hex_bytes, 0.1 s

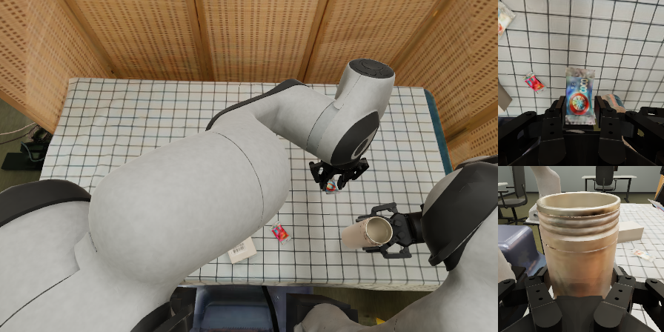R 305 715 86, -95 30 -9, -10 0 100, 63. L 215 651 203, 6 96 -28, 100 -5 7, 33. Camera 863, 1 93 36, 100 -1 0

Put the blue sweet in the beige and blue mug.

800800800800800800BAF77E82D75E7F272C7CDFF1
